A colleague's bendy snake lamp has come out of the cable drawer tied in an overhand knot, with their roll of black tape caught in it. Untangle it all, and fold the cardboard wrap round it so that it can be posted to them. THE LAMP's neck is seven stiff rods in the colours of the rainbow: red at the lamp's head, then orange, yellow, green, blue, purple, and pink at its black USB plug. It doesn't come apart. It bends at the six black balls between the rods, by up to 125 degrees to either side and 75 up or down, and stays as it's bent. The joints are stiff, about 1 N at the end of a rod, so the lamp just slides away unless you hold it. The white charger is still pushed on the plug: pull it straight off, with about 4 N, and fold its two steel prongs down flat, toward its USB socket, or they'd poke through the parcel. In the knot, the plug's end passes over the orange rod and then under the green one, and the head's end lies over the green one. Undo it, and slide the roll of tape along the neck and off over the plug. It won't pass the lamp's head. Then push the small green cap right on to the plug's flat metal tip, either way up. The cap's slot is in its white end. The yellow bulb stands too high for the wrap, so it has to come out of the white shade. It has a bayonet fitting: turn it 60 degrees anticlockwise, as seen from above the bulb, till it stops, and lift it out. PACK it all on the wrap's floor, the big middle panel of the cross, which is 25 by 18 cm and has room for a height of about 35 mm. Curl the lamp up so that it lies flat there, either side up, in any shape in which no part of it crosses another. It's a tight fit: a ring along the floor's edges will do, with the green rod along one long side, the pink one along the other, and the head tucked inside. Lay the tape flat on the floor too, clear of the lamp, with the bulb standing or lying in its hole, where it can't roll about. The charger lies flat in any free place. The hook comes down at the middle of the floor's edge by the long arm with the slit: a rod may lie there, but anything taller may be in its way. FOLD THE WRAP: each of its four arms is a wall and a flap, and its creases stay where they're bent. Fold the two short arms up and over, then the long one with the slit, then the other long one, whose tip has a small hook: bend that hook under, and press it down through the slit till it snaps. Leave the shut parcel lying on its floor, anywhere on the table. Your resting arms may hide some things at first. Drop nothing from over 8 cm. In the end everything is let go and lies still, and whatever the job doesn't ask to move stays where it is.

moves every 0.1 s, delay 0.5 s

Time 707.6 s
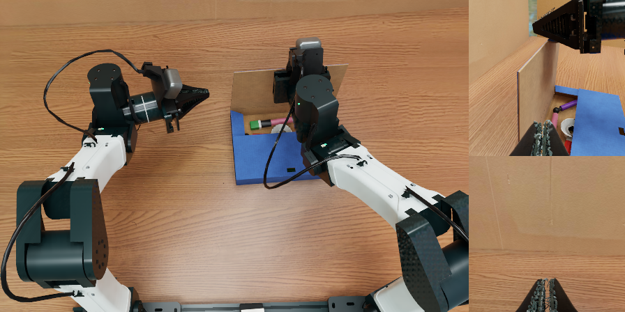C569 R524667366488519597599499513000 L485675346594511532532499405000

R501502500 L501506503
R501502500 L501506502
R501502500 L501506501
R501502500 L501506501
R501502500 L501506501
R501502500 L501506501
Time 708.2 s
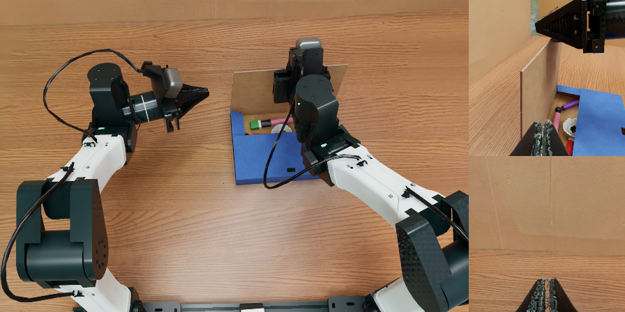C569 R524667366488519597599499513000 L485675347594511533533499406000

L501506501
L501505501
L501504501
L501502500
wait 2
R499490498501500500500
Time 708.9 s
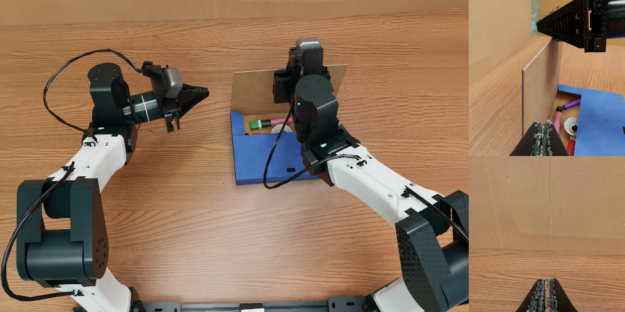C569 R524667366488519597599499512000 L485676347594511533534499406000

R500480496502500501500
R499476497499500501500
R498474497496500501500
R497482500491500501500
R496489503488500501500
R495491505486499502500
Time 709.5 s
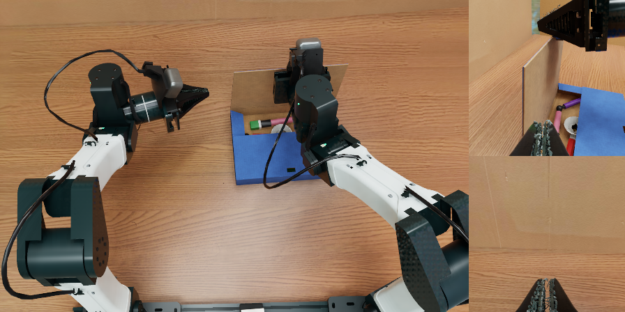C569 R525668366489521597599498512000 L485677347594511533534499406000

R494494507484499502500
R493499509483499502500
R493501510482499503500
R495503513482499503500
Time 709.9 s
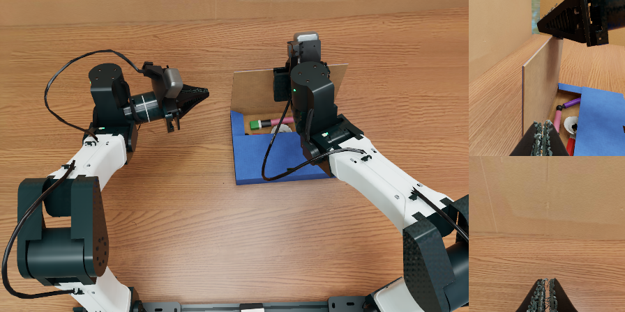C569 R525669366491535593599496511000 L485677347594512533534498406000

R496504516482499504500
R495507517482499504500
R494511517482499503500
R494507510486499504500
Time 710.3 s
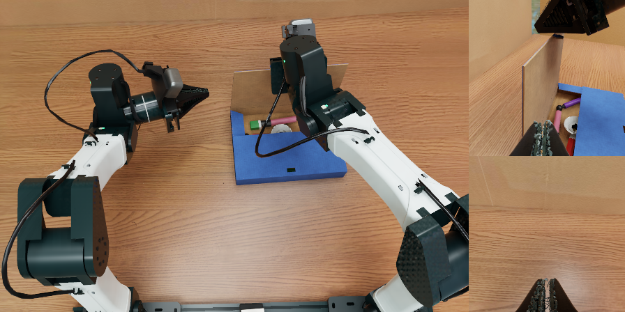C569 R524669366494553585599494511000 L485677347594512533534498406000

R495504504489499504500
R497497492493499504500
R498494486496499504500
R500495477495499503500
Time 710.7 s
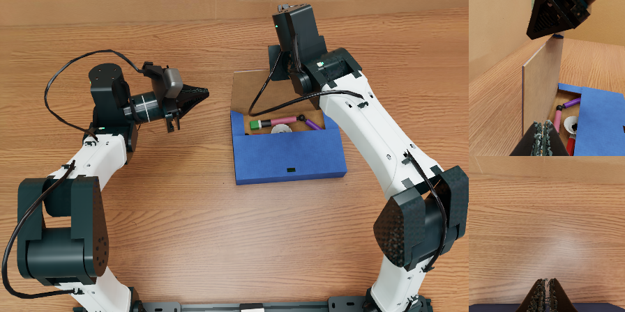C569 R524673370497575566599494511000 L485677347594512533534498406000

R501494467493499503500
R503494458490499502500
R503494457490499502500
R501497457489499502500
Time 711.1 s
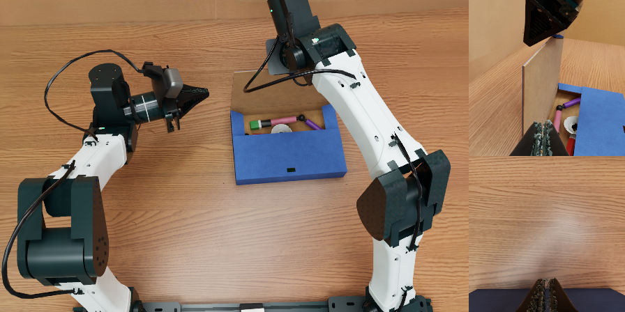C569 R523675370497583556599495511000 L485677347594512533534498406000

R498500456489499502500
R496504456488498503500
R496506456487498503500
R496509457486498503500
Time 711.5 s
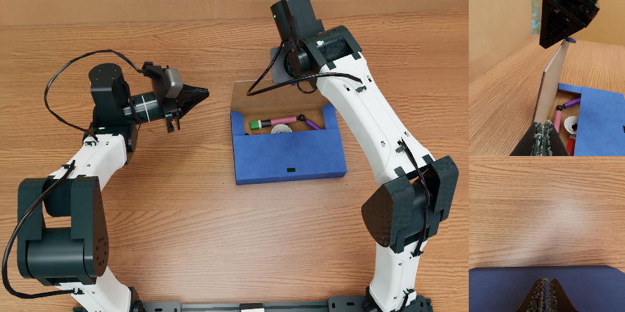C569 R526676362499588548599496510000 L485677347594512533534498406000

R496511458486498503500
R496514459485499503500
R496516460484499503500
R496519463486499503500
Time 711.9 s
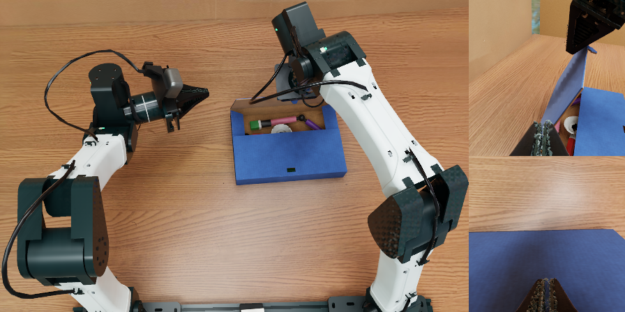C569 R528678350501593536599495510000 L485677347594512533534498406000

R496523464486499503500
R496526466490498503500
R496527468494498504500
R496527472497498504500
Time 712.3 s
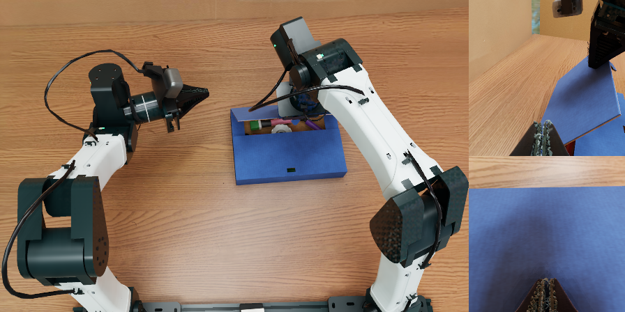C569 R529683340503598521599495510000 L485677347594512533534498406000

R496525476498499503500
R496523479498499503500
R496521482498499503500
R496515485498499503500
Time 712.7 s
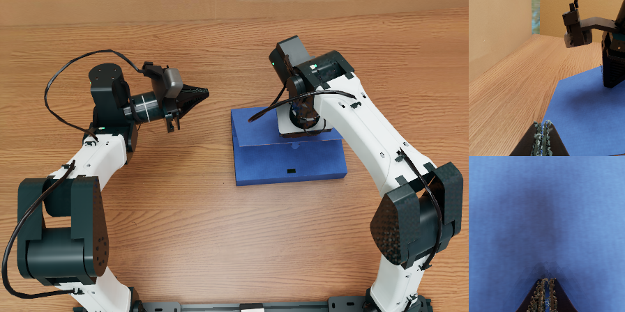C569 R530693332504600509599495510000 L485677347594512533534498406000

R496510487498499503500
R496509487498499503500
R496510488498498503500
R496511487498498503500
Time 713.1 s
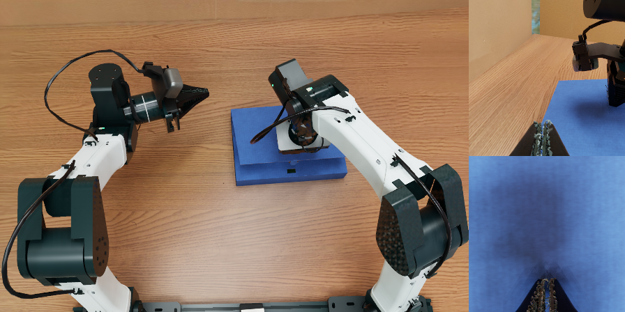C569 R530702328503600509599496510000 L485677347594512533534498406000

R496511488498498503500
R496510487497499502500
R496509486496499502500
R497510485496498502500
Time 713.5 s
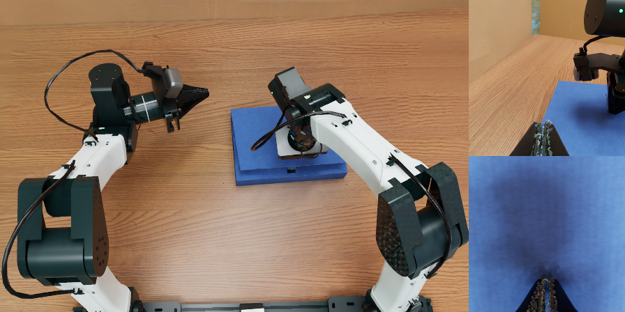C569 R530706327503600509599496510000 L485677347594512533534498406000

R497512483495498501500
R497512483494498501500
R497510484495498501500
R497510485495498501500
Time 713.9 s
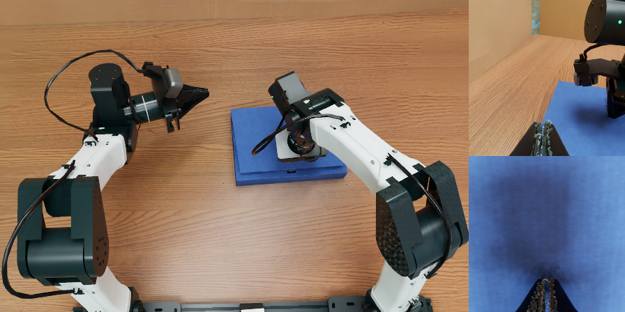C569 R530709327502600509599497510000 L485677347594512533534498406000

R497511484494498501500
R497511484494498501500
R497511485494498501500
R497511484494498501500
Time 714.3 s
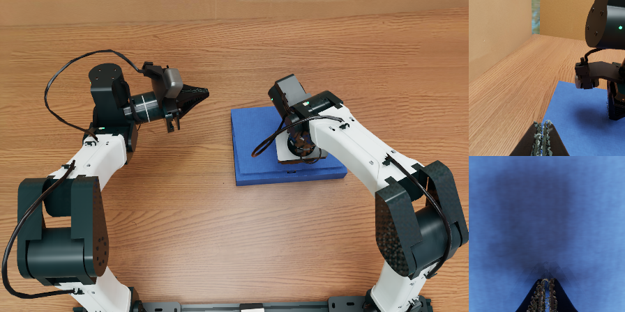C569 R531710326503600508599496510000 L485677347594512533534498406000

R497511485494498501500
R497511485494498501500
R497511485494498501500
R497511485494498501500
R497511485494498501500
R497510485494499501500
R497510486495499501500
R497510486495499501500
R498512485494499501500
R498514485494499501500
R498516485493498501500
R498514488494499501500
R498513490494499501500
R498513490494499501500
R498513490494499501500
R498513490494499501500
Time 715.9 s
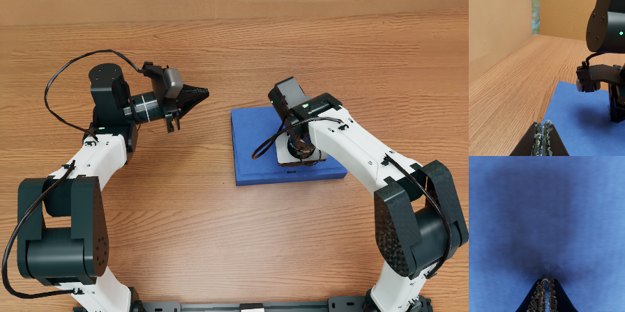C569 R531711324503600507599497510000 L485677347594512533534498406000

R498513490494499501500
R498513490494499501500
R498513490494499501500
R498512490494499501500
R499494498499500501500
R499475506503500501500
R501463509505501501500
R501451518510501502500
R506449515511501503514
R513450508509501503507
R522453500507500503509
R529458497505499503500
